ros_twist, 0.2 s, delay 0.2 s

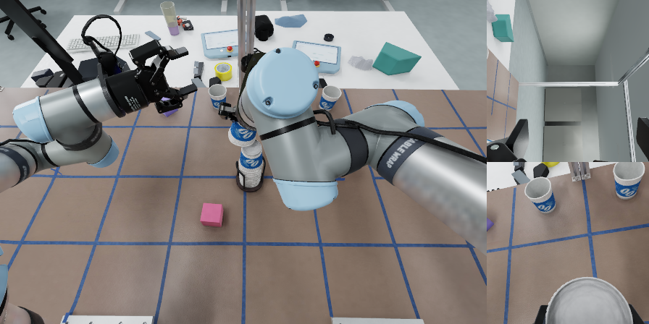R 562 -5 314, 54 12 -84, -7 -98 -19, 61. L 605 115 428, 51 -86 0, 0 0 100, 88. Camera 201 0 734, 49 0 -87, 1 -100 0

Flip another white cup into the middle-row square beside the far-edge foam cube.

right_twist: {linear: {x: 0.125, y: 0.049, z: 0.112}, angular: {x: 1.15, y: -0.17, z: -0.15}}
right_gripper: {position: 0.061}
left_twist: {linear: {x: 0.000, y: 0.000, z: 0.000}, angular: {x: 0.00, y: 0.00, z: 0.00}}
left_gripper: {position: 0.088}
